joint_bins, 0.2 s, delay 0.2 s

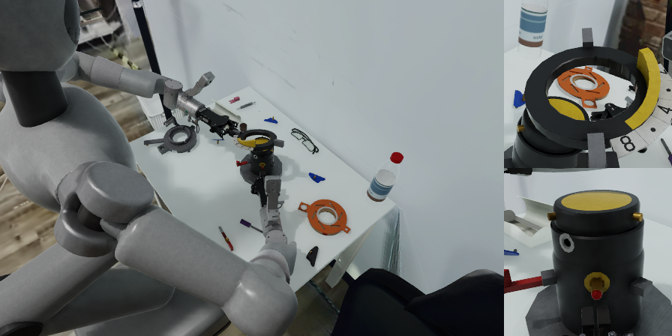R joints 46 49 -104 -73 68 -50 20, 438 -105 68, 53 85 -2, 85 -53 0, 3. L joints -41 54 74 -91 -70 -8 -34, 426 35 166, 30 -94 -15, -90 -34 26, 12. Camera 21 -565 878, 39 49 -78, 78 -63 0

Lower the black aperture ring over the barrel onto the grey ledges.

124 128 133 128 126 130 129 7 119 124 130 136 141 132 121 0
